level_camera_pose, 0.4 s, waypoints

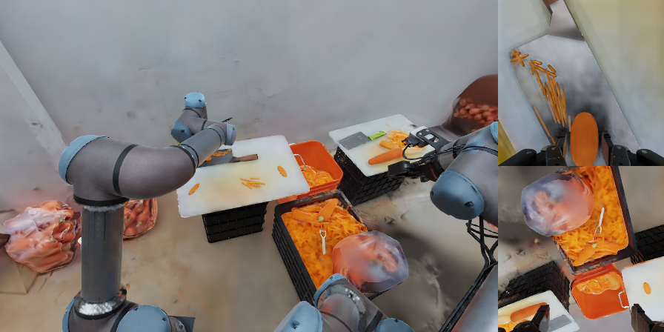R 456 540 465, -1 88 47, -100 -4 6, 88. L -176 851 835, 1 100 5, -26 5 -96, 42. Camera 1326, 3 74 67, 100 -3 0
R614635366499588547400496506088 L456713459501600505474505404042

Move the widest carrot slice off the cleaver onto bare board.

L456713459501600506474506404041
